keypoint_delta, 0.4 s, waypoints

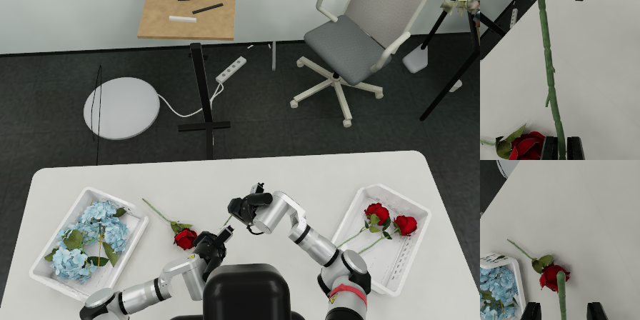R -13 1182 401, -46 85 27, 76 53 -38, 36. L -92 1234 314, 18 76 63, 72 33 -60, 5. Camera 1417, 0 89 46, 100 0 0

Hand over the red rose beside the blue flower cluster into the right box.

R491515506500499501500500501 L500500500496498503504502496
